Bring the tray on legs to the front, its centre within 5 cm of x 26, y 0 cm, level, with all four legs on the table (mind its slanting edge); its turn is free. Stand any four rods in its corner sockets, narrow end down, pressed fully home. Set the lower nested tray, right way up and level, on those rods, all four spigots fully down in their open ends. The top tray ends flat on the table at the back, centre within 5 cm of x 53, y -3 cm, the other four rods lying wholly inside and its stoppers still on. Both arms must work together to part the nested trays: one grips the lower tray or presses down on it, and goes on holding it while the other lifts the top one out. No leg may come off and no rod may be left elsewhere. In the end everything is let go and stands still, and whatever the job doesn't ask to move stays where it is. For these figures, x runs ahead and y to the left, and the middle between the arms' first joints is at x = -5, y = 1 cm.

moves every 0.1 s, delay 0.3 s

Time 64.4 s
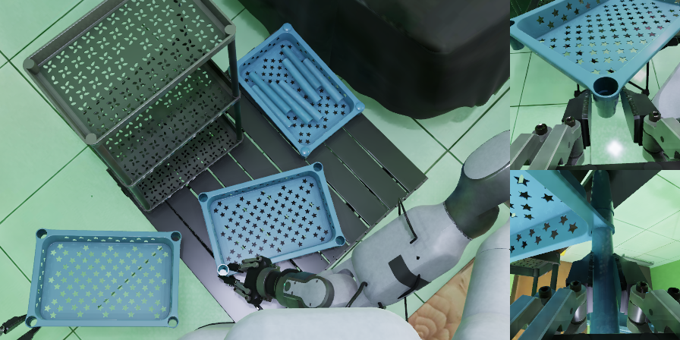C576 R484815274430569519472498404018e599713300 L400791251555565553571497430024e409690157

R500501500500500500505
hold
hold
hold
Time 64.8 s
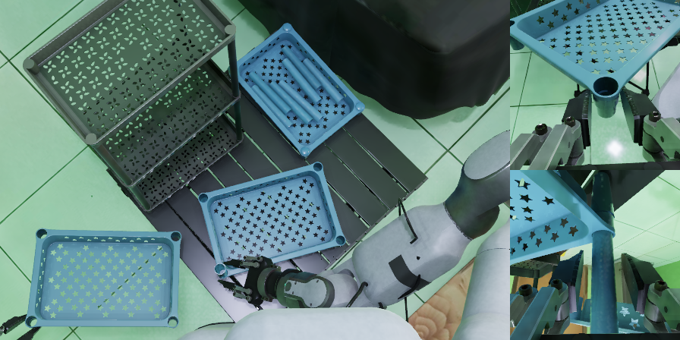C576 R485816274430569519472498404036e599713300 L400791251555565553571497430024e409690157

R510491497
R519482495
R521480503495506501500
R519482511489513503500
R513488521488515504500
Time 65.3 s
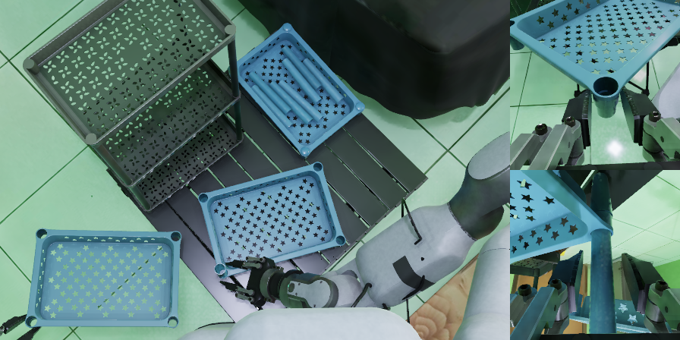C576 R487814273430569518472498404037e602711299 L400791251555565553571497430024e409690157

R509492526489515504500
R508495530490515504500
R509496531490516504500
R510497531490516504500e519499484
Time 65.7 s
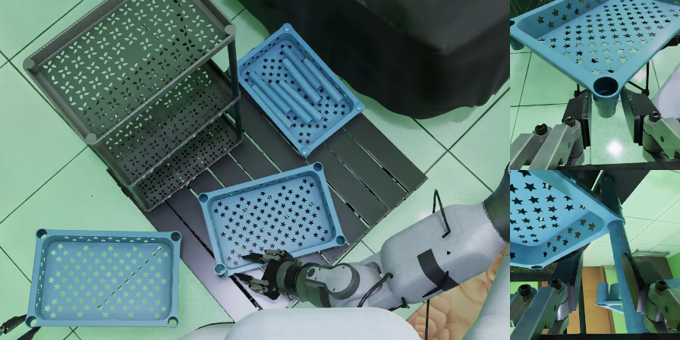C576 R494809277431570520456482412037e613705296 L400791251555565553571497430024e409690157

R510497530489515504500e519500483
R511499528489516504500
R511499529490516504500
R512500527489516505500
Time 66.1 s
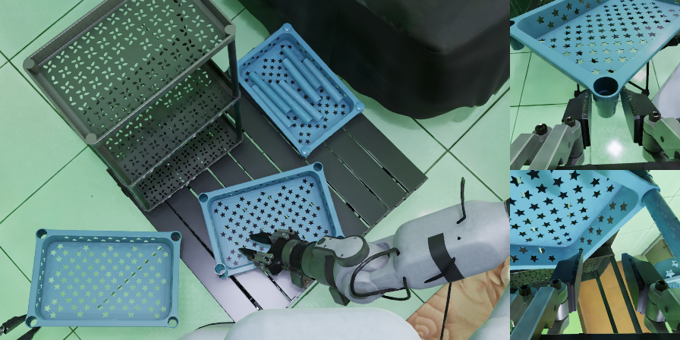C576 R497807289433570523439465428037e620704291 L400791251555565553571497430024e409690157

R512500529490516505500
R513500528490516505500
R512500527490516505500
R513500528490516505500
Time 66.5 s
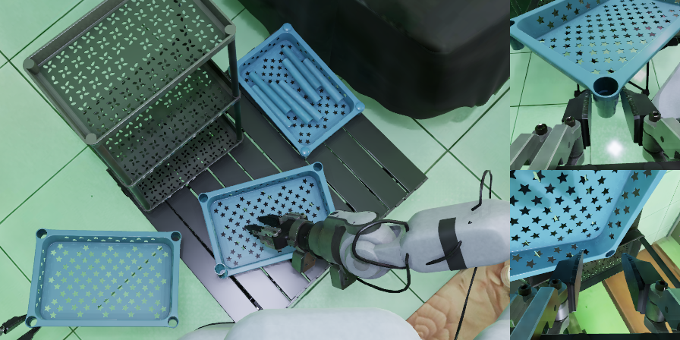C576 R501807298434570526429452449037e626704286 L400791251555565553571497430024e409690157

R513500528490515505500
R514501528490516505500
R513500528490516505500e507507487
R513500527490516506500e506508487
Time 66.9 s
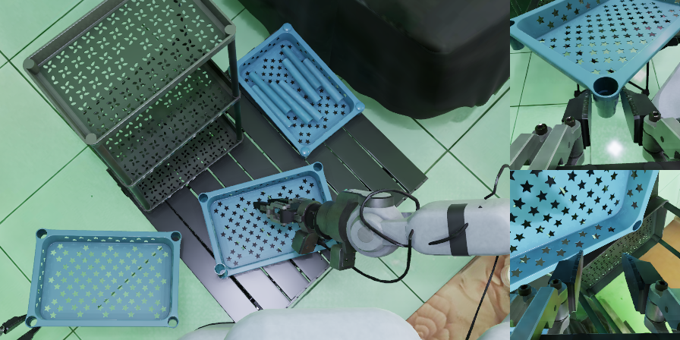C576 R506807310436571530423439478037e630704282 L400791251555565553571497430024e409690157

R513500528490516506500
R513501527490516506500
R513500528491516506500
R514501528491516505500
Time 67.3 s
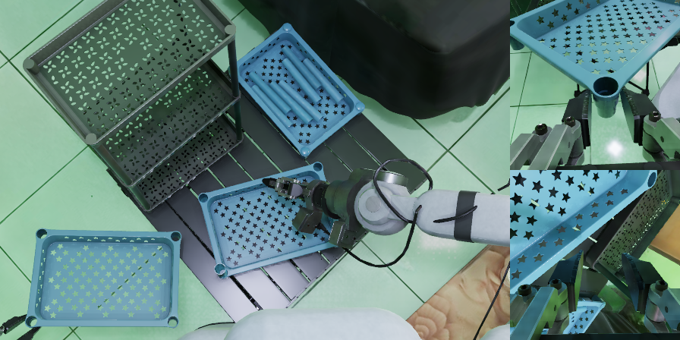C576 R510808320438571533427432507037e632706278 L400791251555565553571497430024e409690157

R514500528491516506500
R514501527491516506500e501509493
R514502527491516506500e500511493
R512503526490516507500
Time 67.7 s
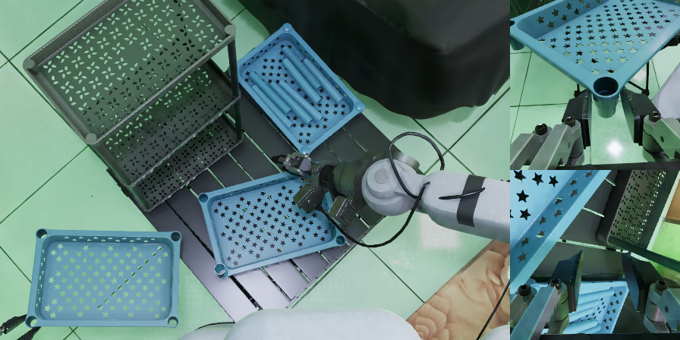C576 R514808330439571536435430530037e633707276 L400791251555565553571497430024e409690157

R512504527491516507500
R511505527491516507500
R510506526491516507500
R510506527491516507500
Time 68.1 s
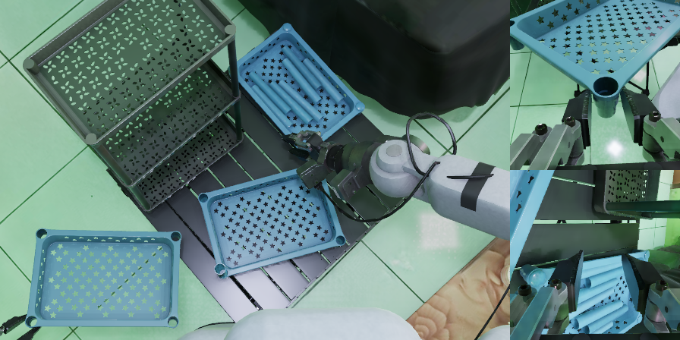C576 R519808342442571540455431557037e633711274 L400791251555565553571497430024e409690157

R509507526491516507500
R509508526492516507500
R508509526492516507500e491518498
R508510526492516508500e490520498
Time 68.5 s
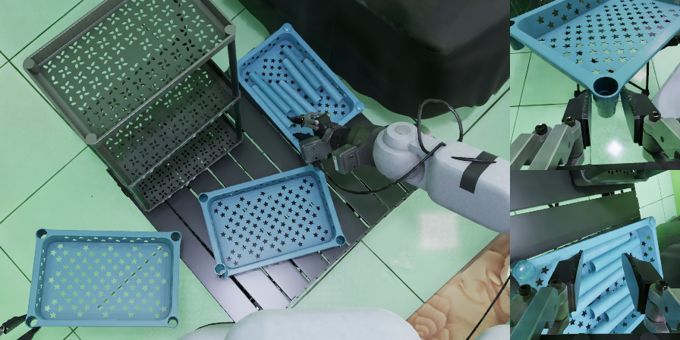C576 R522810351444571542474437573037e631714274 L400791251555565553571497430024e409690157

R507511525491516509500
R508512523492515507500
R506509521494513506500
R504508516495510505500
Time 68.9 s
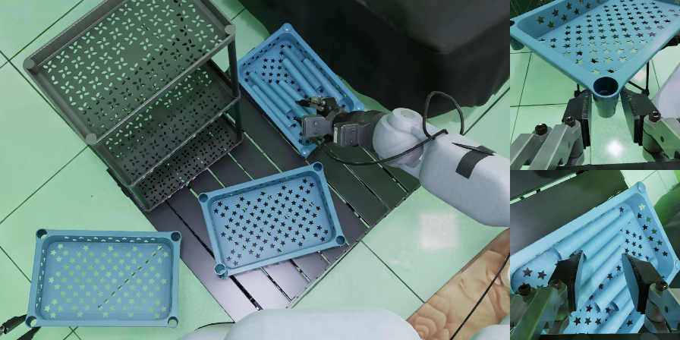C576 R525814362446571546502447585037e627721274 L400791251555565553571497430024e409690157

R503505509497506502500
R502503508498505502500
R501503508498505503500
R502504508498505503500
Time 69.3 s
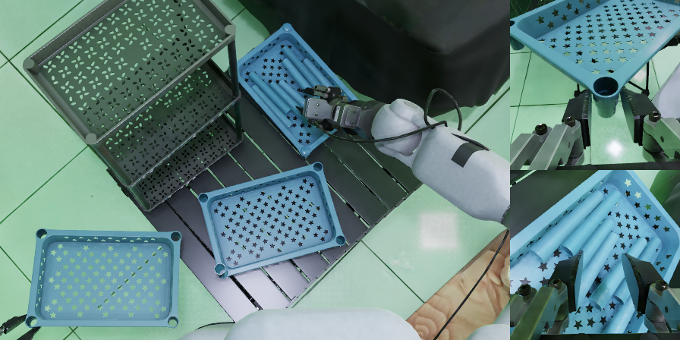C576 R526818370449571548520456587037e623725275 L400791251555565553571497430024e409690157

R502503507498504502500
R501502506498504502500
R500502506498504502500
R500503506498503502500
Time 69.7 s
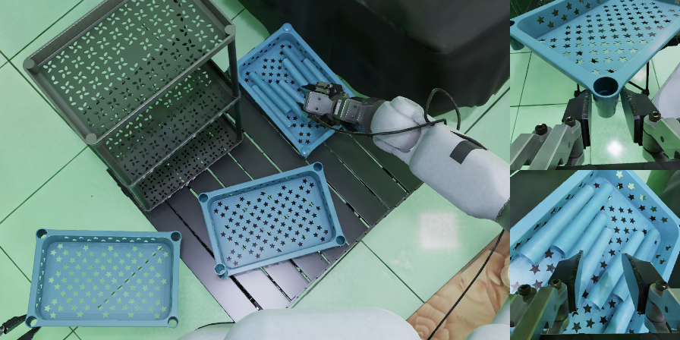C576 R527819372450571549528459587037e622727275 L400791251555565553571497430024e409690157

R500502505499503502500
R501501503492513509500e495514490
R500501501484524517500
R498500500482527520500
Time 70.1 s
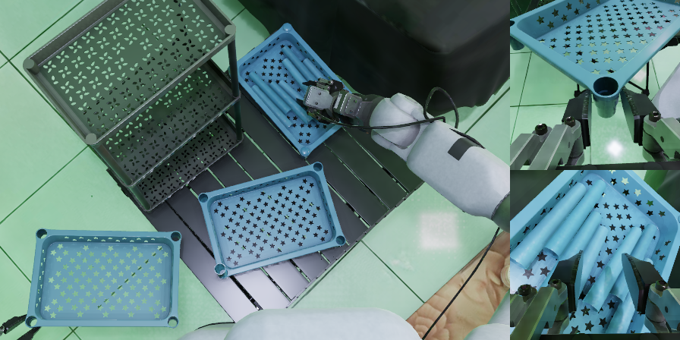C576 R527820375450571550533462587037e620729275 L400791251555565553571497430024e409690157

R499499500483527519500
R499499500491515511500
R497499500498503503500
R498498501
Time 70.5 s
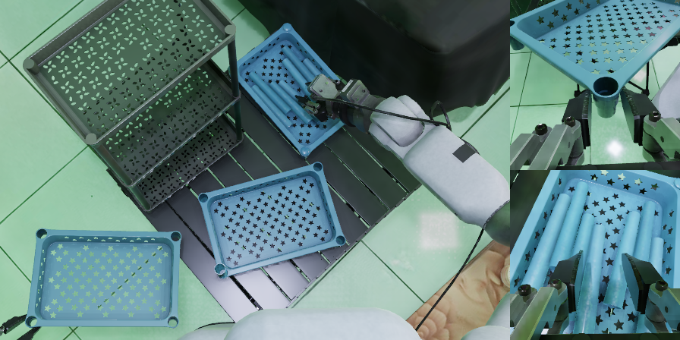C576 R528821375451572550566492575037e618735270 L400791251555565553571497430024e409690157

R498498501
R499498501
R499498501
R499498501
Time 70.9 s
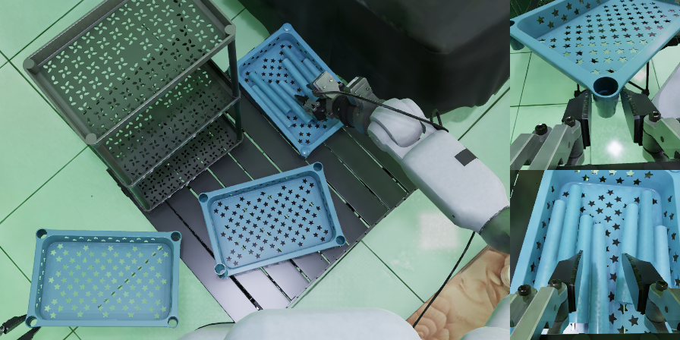C576 R528821375451572550572500570037e617738268 L400791251555565553571497430024e409690157

R499498501
R499498501
R499498501
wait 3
R496507504501500501486
R493514508501500501486
R493522508500501500490
R494525509
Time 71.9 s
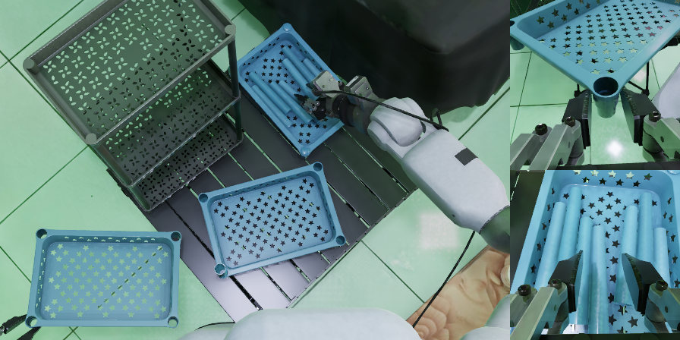C576 R528821375451572550572500570037e617738268 L400791251555565553571497430024e409690157

R498526505
R502525502
R506519502
R505513501
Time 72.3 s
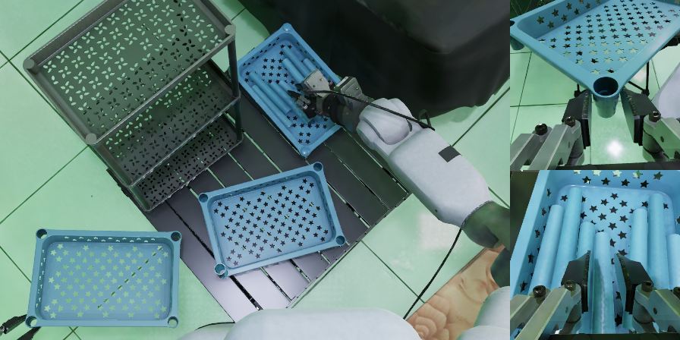C576 R523828379450570551572501569023e610741271 L400791251555565553571497430024e409690157

R505511500
R504509501
R503506501500500500477
R502504500500500499477
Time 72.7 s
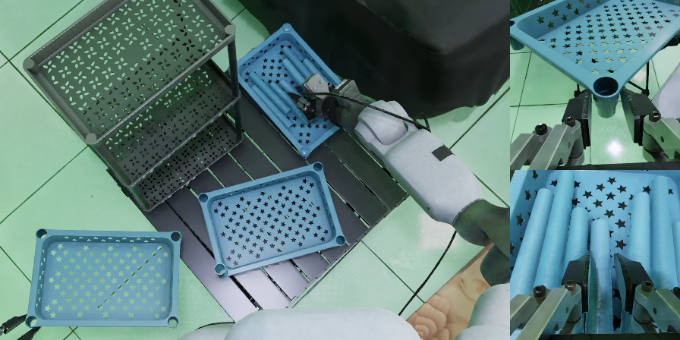C576 R524834380451570551572500569023e607742272 L400791251555565553571497430024e409690157

R502503499499500499483
R502503499499500499483
R502503499500500500483
R502495499
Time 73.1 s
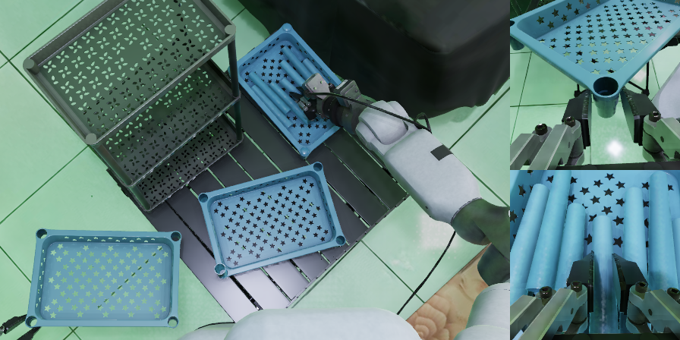C576 R524835380451570551572500569018e606743272 L400791251555565553571497430024e409690157

R502488498
R503476497
R504469496
R507462493
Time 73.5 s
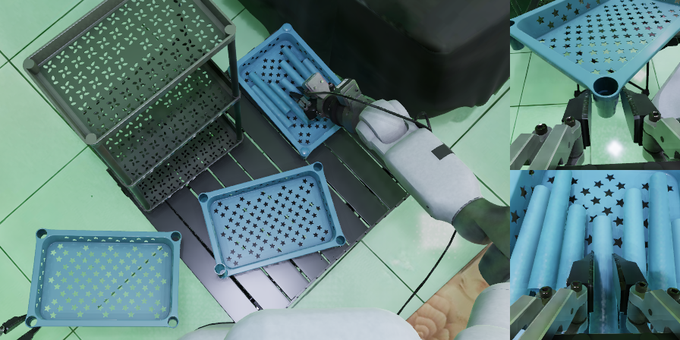C576 R524834380451571551572501569018e607742272 L400791251555565553571497430024e409690157

R510458489
R506474492
R500493496
R499503496
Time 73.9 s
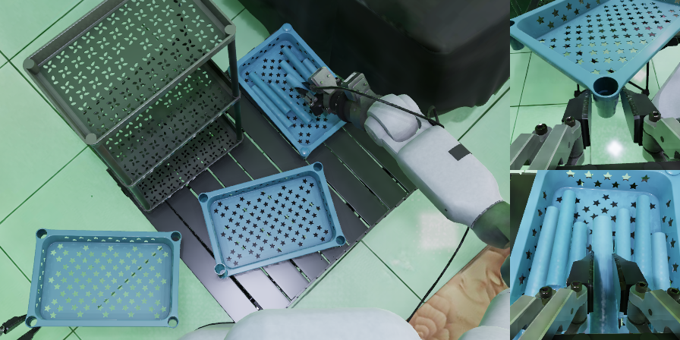C576 R527821378451571551572501569018e614739270 L400791251555565553571497430024e409690157

R501503497
R501503497
R501503498
R502504498
